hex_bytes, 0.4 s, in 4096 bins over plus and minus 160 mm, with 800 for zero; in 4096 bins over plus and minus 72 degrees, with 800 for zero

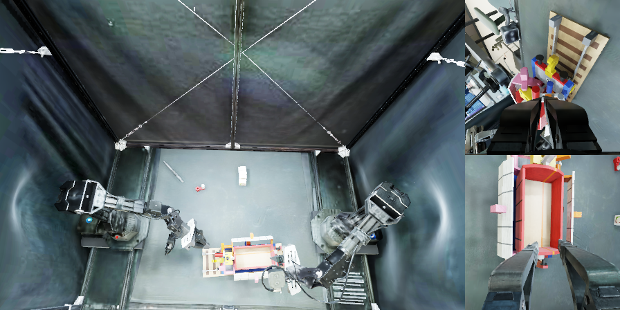R 170 1008 76, -52 81 25, -12 -36 92, 21. L -74 1099 141, 66 57 -48, -7 69 72, 0. Camera 1235, 2 89 45, 100 -2 0

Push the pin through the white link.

5497F57B48D6888874A9D8C37E98637FE8107FEFFF
